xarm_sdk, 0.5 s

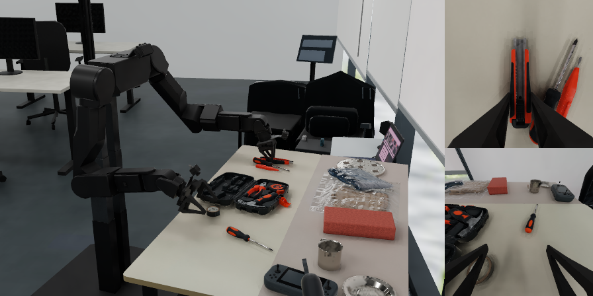R 442 -233 74, 92 -1 -39, -1 -100 1, 99. L 495 390 21, 34 2 -94, 8 -100 0, 35. Camera 998 -1598 813, -33 88 -34, 94 35 0
right.set_servo_cartesian([442.5, -233.1, 74.0, 179.1, -67.1, 0.2])
right.set_gripper_position(841)
left.set_servo_cartesian([494.9, 389.5, 21.5, 179.9, -19.7, 4.5])
left.set_gripper_position(296)

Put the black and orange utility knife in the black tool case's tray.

right.set_servo_cartesian([442.5, -233.1, 74.1, 179.1, -67.1, 0.2])
left.set_servo_cartesian([494.6, 385.9, 50.6, 179.5, -19.7, 4.6])
left.set_gripper_position(175)
